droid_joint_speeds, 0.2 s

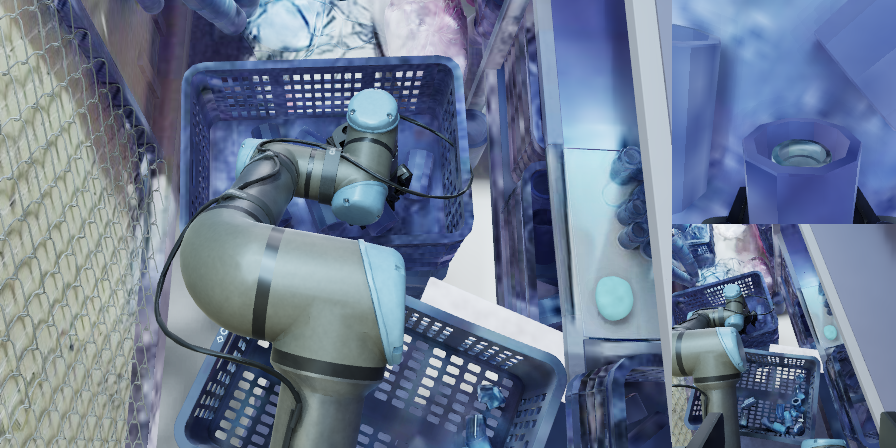R joints -4 -74 -33 -162 64 86, 262 -102 827, 46 -2 -89, -1 -100 2, 88. L joints -85 -167 -67 -49 84 -43, 689 79 -229, -20 -11 -97, 74 -67 -8, 57. Camera 278 42 1205, 25 7 -97, 26 -97 0

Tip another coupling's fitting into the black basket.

[0.00, 0.00, 0.00, 0.00, 0.00, 0.00, 0.00, 0.00, 0.22, -0.12, -0.10, 0.00, -0.01, 0.81]
